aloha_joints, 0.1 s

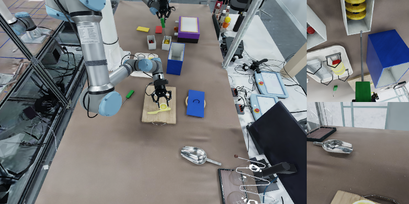R joints 31 -77 106 -121 73 141, 453 -537 101, 24 -79 -56, -96 -27 -3, 58. L joints -49 -101 -96 -176 -135 -173, 416 236 263, 3 -81 -59, 96 -14 24, 26. Camera 419 -1121 994, -3 57 -82, 100 7 1
[-0.850, -1.771, -1.681, -3.077, -2.351, -3.027, 0.29, 0.548, -1.342, 1.843, -2.111, 1.273, 2.455, 0.66]

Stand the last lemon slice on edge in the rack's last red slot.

[-0.850, -1.771, -1.681, -3.077, -2.351, -3.027, 0.00, 0.592, -1.338, 2.072, -2.195, 1.370, 2.446, 0.20]
